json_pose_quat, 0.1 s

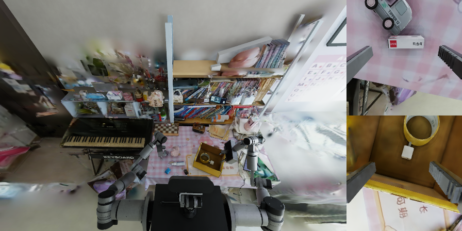R 426 -307 148, 8 35 -93, 99 -12 3, 66. L 495 208 67, 0 0 -100, -96 -28 0, 79. Camera -112 44 1203, 70 4 -72, 4 -100 -2
{"right": {"position": [0.426, -0.307, 0.148], "rotation": [0.107, -0.735, -0.653, -0.146], "gripper": 0.066}, "left": {"position": [0.495, 0.208, 0.067], "rotation": [0.001, -0.799, 0.602, 0.001], "gripper": 0.079}}

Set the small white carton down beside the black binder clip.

{"right": {"position": [0.426, -0.307, 0.149]}, "left": {"position": [0.495, 0.207, 0.059], "rotation": [0.000, -0.798, 0.602, -0.001], "gripper": 0.080}}
